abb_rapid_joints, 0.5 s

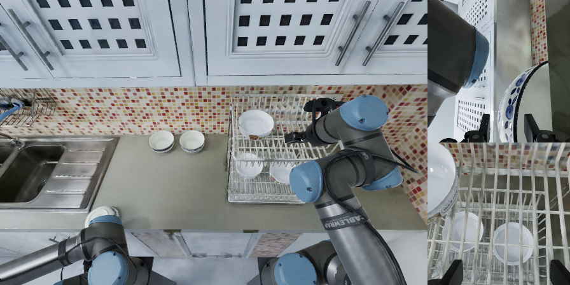R joints -72 -54 -111 -78 84 14, 374 -355 427, 49 2 -87, 3 -100 -1, 88. L joints 27 -172 -114 -134 71 -37, 150 492 17, 51 -31 80, 84 -1 -54, 39. Camera -80 -60 983, 63 2 -78, 1 -100 -2
T_ROB_R: MoveAbsJ [-71.9,-54.1,-110.5,-78.1,83.8,14.2], vmax, fine, tool0;
T_ROB_R: g_MoveTo 87.6;
T_ROB_L: MoveAbsJ [26.8,-171.7,-113.5,-134.2,71.4,-37.5], vmax, fine, tool0;
T_ROB_L: g_MoveTo 39.3;

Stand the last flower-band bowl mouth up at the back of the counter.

T_ROB_L: MoveAbsJ [26.7,-171.1,-113.9,-133.9,71.3,-37.6], vmax, fine, tool0;
T_ROB_L: g_MoveTo 0.0;
